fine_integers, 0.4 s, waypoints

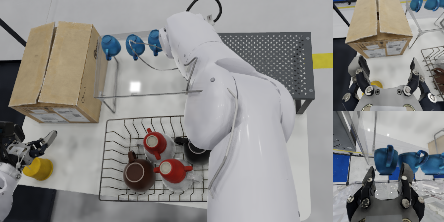R 681 -78 187, 61 20 -77, -31 95 0, 61. L 381 318 183, 90 -9 -42, -10 -99 0, 106. Camera 155 -209 887, 36 19 -91, 6 -98 -18
68150,-7820,18715,-3899,24209,1417,6123,38083,31754,18310,25951,-1306,16650,10626

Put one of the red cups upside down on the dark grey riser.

66160,-7562,21839,-2005,25354,680,6296,38074,31740,18310,25947,-1292,16652,10645
